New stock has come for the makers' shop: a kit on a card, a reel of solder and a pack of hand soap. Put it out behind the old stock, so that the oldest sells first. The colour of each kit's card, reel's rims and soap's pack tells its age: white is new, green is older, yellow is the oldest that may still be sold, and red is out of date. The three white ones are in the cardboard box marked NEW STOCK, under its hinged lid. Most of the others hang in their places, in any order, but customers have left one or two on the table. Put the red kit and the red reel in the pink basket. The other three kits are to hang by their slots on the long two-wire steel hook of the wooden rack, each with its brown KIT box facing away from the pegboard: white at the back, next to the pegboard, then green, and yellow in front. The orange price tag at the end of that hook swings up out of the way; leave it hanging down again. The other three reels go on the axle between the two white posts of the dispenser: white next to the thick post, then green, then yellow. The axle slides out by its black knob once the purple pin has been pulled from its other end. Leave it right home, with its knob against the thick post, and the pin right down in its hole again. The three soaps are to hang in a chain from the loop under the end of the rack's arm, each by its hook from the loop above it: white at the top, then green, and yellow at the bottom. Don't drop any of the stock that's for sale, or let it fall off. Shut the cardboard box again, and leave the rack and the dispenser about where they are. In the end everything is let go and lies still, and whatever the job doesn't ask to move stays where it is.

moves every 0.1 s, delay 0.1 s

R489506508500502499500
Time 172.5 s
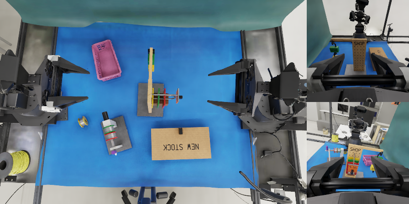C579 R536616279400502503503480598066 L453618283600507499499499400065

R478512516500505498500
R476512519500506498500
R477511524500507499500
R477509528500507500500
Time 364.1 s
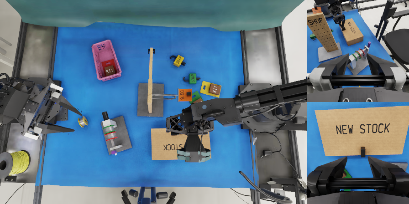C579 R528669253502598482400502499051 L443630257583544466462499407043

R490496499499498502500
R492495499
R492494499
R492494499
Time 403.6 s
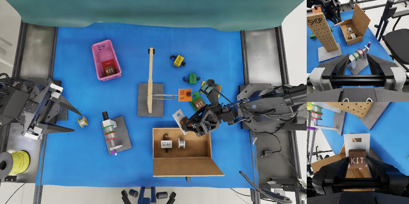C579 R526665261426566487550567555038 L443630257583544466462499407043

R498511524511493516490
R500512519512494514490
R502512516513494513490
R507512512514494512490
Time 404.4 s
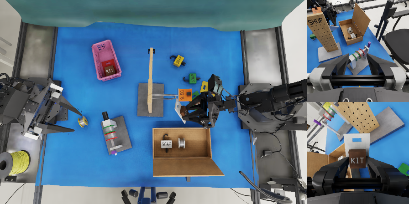C579 R528670270410542493519553582038 L443630257583544466462499407043

R514496508517498511490
R511492511517499511490
R510490511518499511490
R507486511518500511490
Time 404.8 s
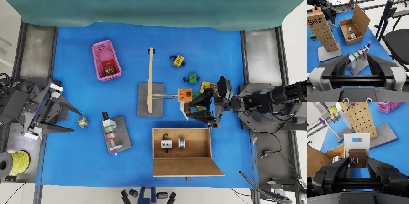C579 R530667273405530498509536593038 L443630257583544466462499407043

R505485512517500511490
R501485512517500511490
R499485513517500511490
R496485514517501512490
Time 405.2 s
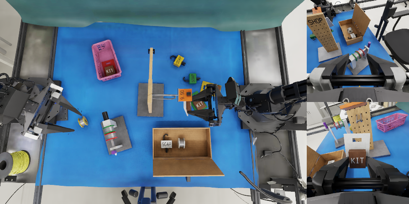C579 R529661276401516501504517599038 L443630257583544466462499407043

R493485513516501513490
R491489509510501510490
R491493507505501507490
R492497504502501505490
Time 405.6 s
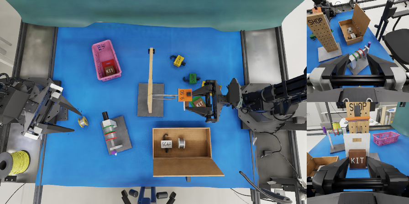C579 R526658278400505503503504600038 L443630257583544466462499407043

R492498504502501504490
R492497504502501504490
R493497504501501504490
R496497504501501503490
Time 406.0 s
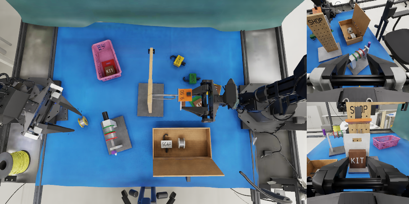C579 R523658278400501503503502600038 L443630257583544466462499407043

R499498504
R501499504
R501499504
R501498503
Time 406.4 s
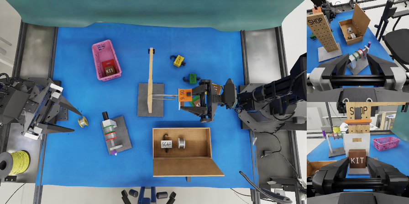C579 R523658279400500502502502600038 L443630257583544466462499407043

R501498503
R502499503
R502499503
R501498503
R502499503
R502499503
R502499503
R502499503
R502499503
R502499503
R502498503
R502499503
R502499503
R502499503
R502499503
R502498503
R502499503
R502499503
R502499503
R501498503
R502499503
R499497504501502502490
R497495504502502504490
R498496504501502504490
R500498503
R500499502
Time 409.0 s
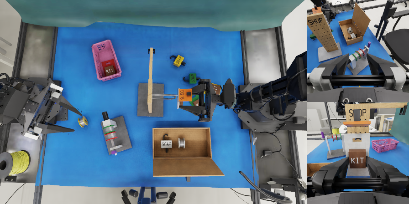C579 R521657279400497504504501600038 L443630257583544466462499407043

R499499502
R500498501
R501498501
R501498501
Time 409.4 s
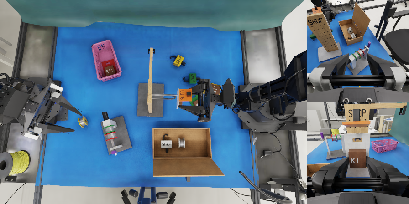C579 R521657280400497504504501600037 L443630257583544466462499407043

R501498502
R501499502
R502498501
R502498502
R502498501
R502498501
R502498501
R502498502
R502498501
R502498501
R502498502
R502498501
R502498501
R502498501
R502498502
R502498501
R502498501
R502498501
R502498501
R502498502
R502499501
R502498501
R504498502
R505497502
R505497503
R505498503
R503499502
R501499501
hold
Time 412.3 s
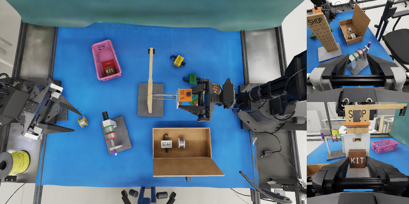C579 R521657280400497504504501600037 L443630257583544466462499407043

hold
R502500501
R502500501
hold
hold
R502501501
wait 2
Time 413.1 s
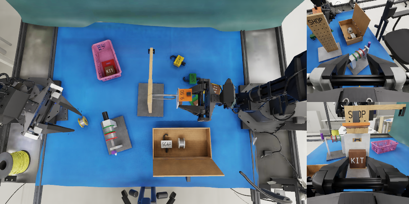C579 R521656280400496504504501600037 L443630257583544466462499407043

hold
R502501501
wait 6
R503503500501500499490
R505504500501500498490
R504504500
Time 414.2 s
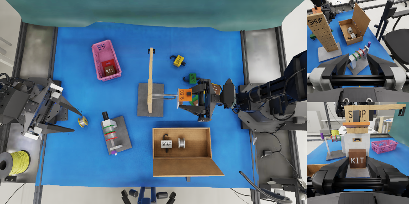C579 R522657280400497504504500600037 L443630257583544466462499407043

R503502500
hold
R499499500
R497497500500500501490
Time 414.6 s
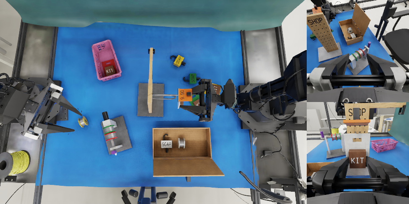C579 R522658280400498504504500600037 L443630257583544466462499407043

R497497500
R498496500
R497496500
R498497500
R498497500
R498497500
R498497500
R498497500
R498497500
R498497500
R498497500
R498497500
R498497500
R498497500
R498497500
R498497500
R498497500
R498497500
R498497500
R498497500
R498497500
R498497500
R498497500
R498497500
R498497500
R496495499
R495494499
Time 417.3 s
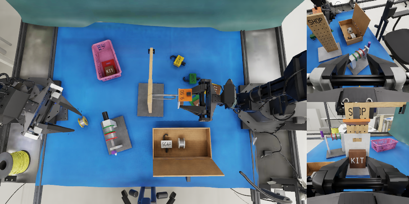C579 R522658280400498504504500600037 L443630257583544466462499407043

R495493500
R496494500
R498496500
R499498499
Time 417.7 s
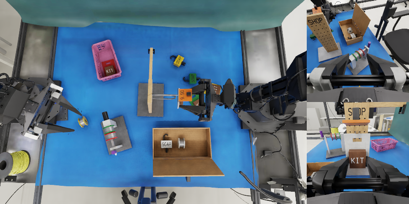C579 R522657280400498505505500600037 L443630257583544466462499407043

R499498499
hold
hold
hold
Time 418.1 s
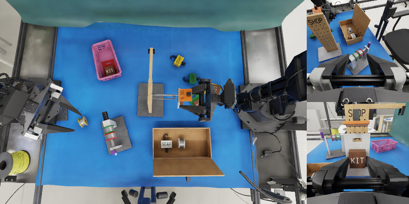C579 R522657280400497505505500600037 L443630257583544466462499407043

R494499500500500502490
R489497500500500503490
R488497500500499503490
R489497500500500503490
R491500500
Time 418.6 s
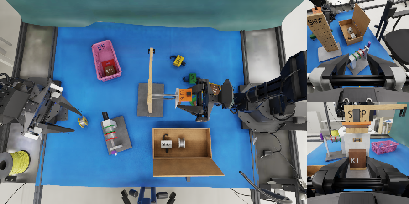C579 R519657280400495504504500600037 L443630257583544466462499407043

R491501500
R492502500
R492503500
R492503500
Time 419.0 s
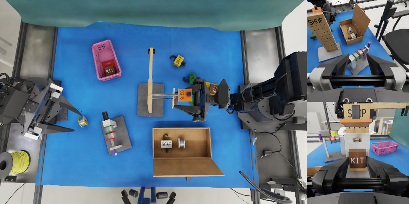C579 R516658280400494505505500600037 L443630257583544466462499407043

R492502500
R488501500
R484499500
R482499500500500501490
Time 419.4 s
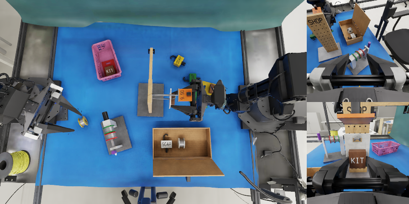C579 R513659280400494505505500600037 L443630257583544466462499407043

R481499500
R481499500500499502490
R481498500
R482498501
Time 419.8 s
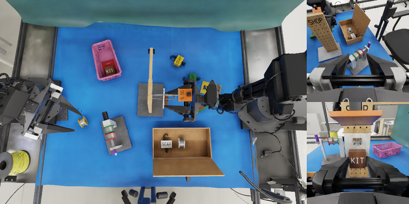C579 R507659280400492504504500600037 L443630257583544466462499407043

R483498502
R486498502500500502490
R488498501
R490497502
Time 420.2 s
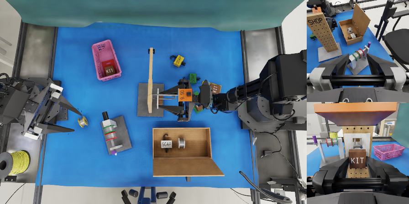C579 R503659280400492504504500600037 L443630257583544466462499407043

R489496501
R489497501
R492497501
R495498501
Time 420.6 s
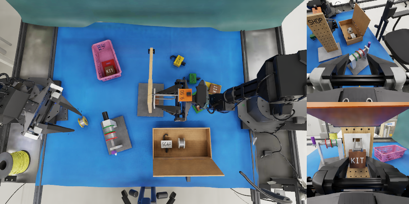C579 R500659280400491504504500600037 L443630257583544466462499407043

R497499501
R497498501
R497497501
R498497501
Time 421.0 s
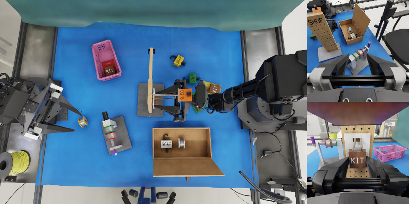C579 R500659280400491504504500600038 L443630257583544466462499407043

R498497501
R498498501
R498497501
R498497501
R498497501
R498497501
R498497501
R498497501
R498497501
R498497501
R498497501
R498497501
R499499501
R499497500
R499497500
R499497500
R499497500
R499497500
R499497500
R499498501
R499497500
R499498500
R499497500500500501514
R499497500500500501514
R499498500500500501511
R499497500
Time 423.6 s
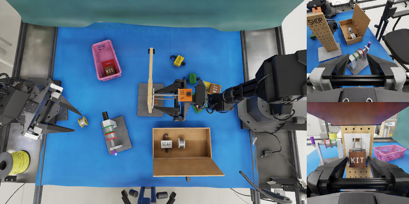C579 R500659280400491504504500600050 L443630257583544466462499407043

R499498500
R499498500
R499498500
R499498500
R499498500
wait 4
R511502500
R523504500499500499500
R527515503495502493500
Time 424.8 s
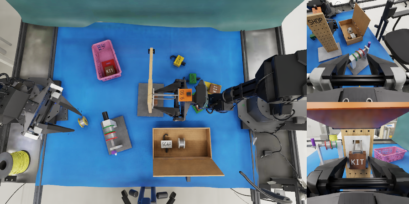C579 R502658280401489504504500600051 L443630257583544466462499407043

R524525505490503487500
R519529507487505484500
R516529508486505483500
R515527506487505484500
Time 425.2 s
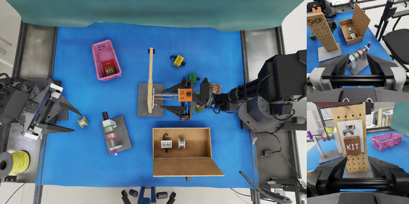C579 R507668283401506509510513599051 L443630257583544466462499407043

R515525506487505484500
R517523506487506483500
R519521506486506483500
R521518506487507483500
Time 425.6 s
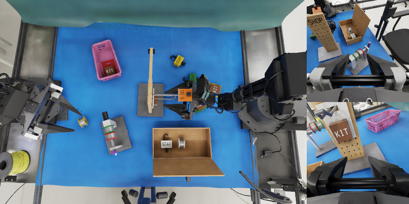C579 R511675285404526513520526595051 L443630257583544466462499407043

R523515507487507482500
R523512506487507482500
R524510507488508482500
R523508505488507482500
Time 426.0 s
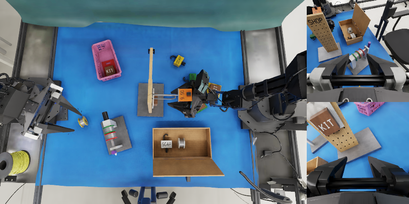C579 R517679287413546515533534588051 L443630257583544466462499407043

R522507504488506482500
R520506503489506481500
R516503501489507481500
R510500501490507482500
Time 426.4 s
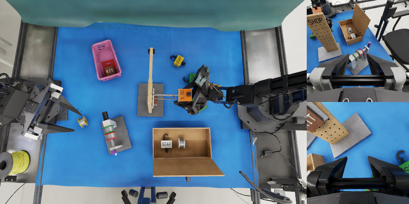C579 R524682288427567513548537580051 L443630257583544466462499407043

R508499502490507482500
R508498504490507482500
R507497504490507481500
R508497504491508482500
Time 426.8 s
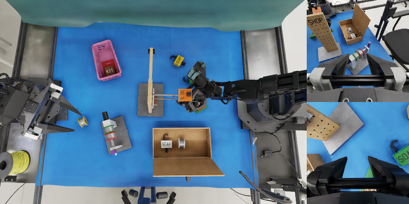C579 R527682288445583510563533571051 L443630257583544466462499407043

R509497503493507483500
R512496501494506483500
R515496500494506483500
R518495496494507483500
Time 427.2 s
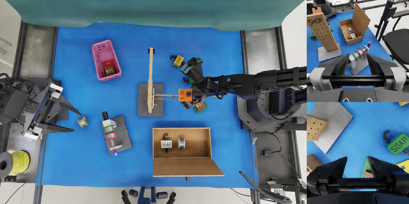C579 R532681288465593506574524562051 L443630257583544466462499407043

R520495494494507483500
R521494490496507484500
R521494488497506486500
R517494488498503489500
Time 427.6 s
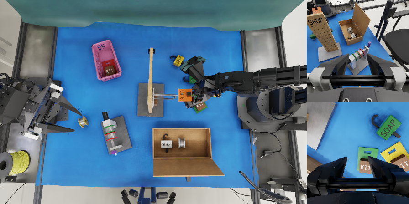C579 R539681286484599502584512553051 L443630257583544466462499407043

R514494490499502491500
R512494492499502493500
R509494493499502494500
R508495494500501495500
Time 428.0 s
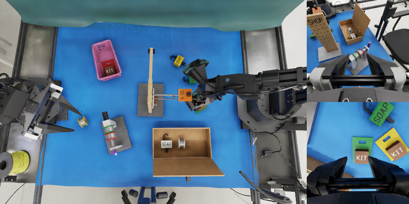C579 R544679283494600501586505550051 L443630257583544466462499407043

R507496494500501496500
R506496495500501496500
R507496495500501496500
R506496496500501497500
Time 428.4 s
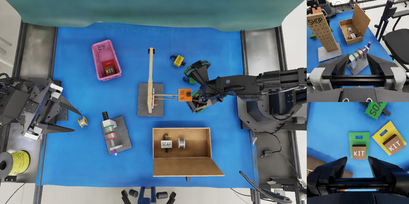C579 R547679282499600501587501548051 L443630257583544466462499407043

R503496496
R501497498
R500498499
R500498499
